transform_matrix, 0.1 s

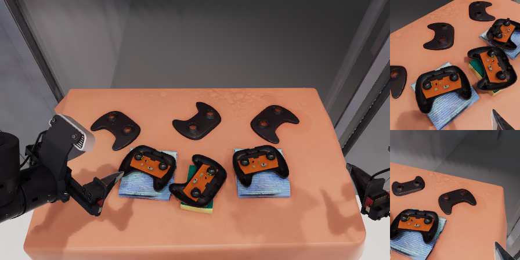R 235 -299 211, 87 34 -35, 37 -93 0, 81. L 249 164 189, 67 -54 -52, -64 -77 -2, 82. Camera -38 -1 649, 62 0 -79, 0 -100 0
right matrix: 0.328 0.366 0.871 0.235 0.125 -0.931 0.344 -0.299 0.936 -0.004 -0.351 0.211; gripper: 0.081
left matrix: 0.389 -0.637 0.666 0.249 -0.346 -0.771 -0.535 0.164 0.854 -0.022 -0.520 0.189; gripper: 0.082

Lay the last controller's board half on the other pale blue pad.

right matrix: 0.328 0.366 0.871 0.235 0.125 -0.931 0.343 -0.299 0.936 -0.003 -0.351 0.211; gripper: 0.082
left matrix: 0.415 -0.614 0.672 0.240 -0.335 -0.790 -0.514 0.181 0.846 -0.011 -0.533 0.188
